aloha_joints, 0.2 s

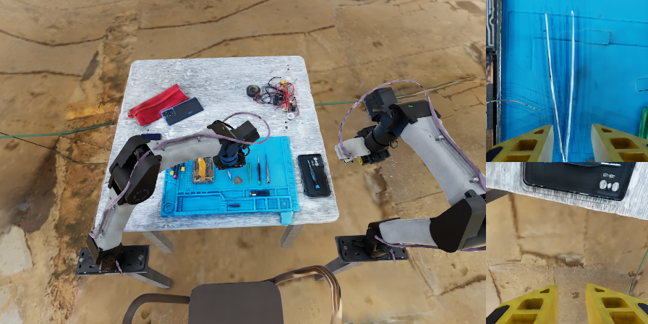R joints 10 75 70 -76 0 -94, 235 -361 175, 16 2 -99, 96 24 16, 19. L joints -55 129 103 -54 -14 -60, 304 35 40, 29 0 -96, 10 -99 3, 27. Camera -170 13 876, 49 -3 -87, -5 -100 0
[-0.957, 2.250, 1.793, -0.938, -0.242, -1.046, 0.29, 0.168, 1.302, 1.214, -1.320, 0.004, -1.646, 0.20]

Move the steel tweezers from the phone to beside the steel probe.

[-0.950, 2.276, 1.791, -0.932, -0.238, -1.040, 0.29, 0.168, 1.302, 1.214, -1.320, 0.004, -1.646, 0.20]
